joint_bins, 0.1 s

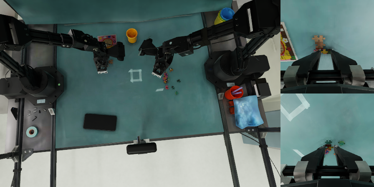R joints -6 8 32 0 50 27, 32 -141 41, 0 -1 -100, 83 -56 1, 19. L joints 16 11 34 0 43 17, 94 154 17, 0 0 -100, -100 1 0, 23. Camera -271 -8 861, 21 -1 -98, -10 -100 -1

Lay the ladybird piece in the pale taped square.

128 128 128 128 128 128 59 128 128 128 128 128 128 73
